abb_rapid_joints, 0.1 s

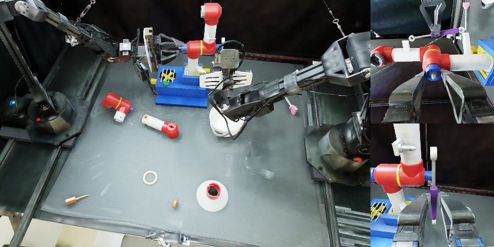R joints 2 16 27 -89 81 132, 193 -72 194, 98 16 -11, 17 -99 2, 11. L joints 41 6 50 35 -63 71, 215 64 206, 18 -98 1, -2 -2 -100, 25. Camera -426 -59 777, 53 9 -84, 15 -99 -2
T_ROB_R: MoveAbsJ [2.3,15.6,26.6,-89.2,80.8,132.0], vmax, fine, tool0;
T_ROB_R: g_MoveTo 11.0;
T_ROB_L: MoveAbsJ [41.2,6.3,50.4,35.2,-62.6,71.2], vmax, fine, tool0;
T_ROB_L: g_MoveTo 25.0;

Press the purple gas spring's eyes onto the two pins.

T_ROB_R: MoveAbsJ [2.6,17.3,23.4,-90.5,81.1,131.7], vmax, fine, tool0;
T_ROB_R: g_MoveTo 0.0;
T_ROB_L: g_MoveTo 0.0;
